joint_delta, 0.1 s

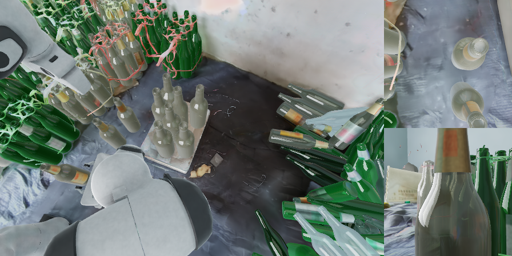R joints 20 35 28 -134 120 113 -131, 250 225 138, -17 98 -5, 98 17 0, 77. L joints 2 -11 -5 -123 -1 112 54, 492 249 405, 0 1 -100, -20 -98 0, 51. Camera 269 -223 866, 39 12 -91, 30 -95 0

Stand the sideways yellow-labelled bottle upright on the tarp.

R470394491405474526542501 L500500500500500500500501
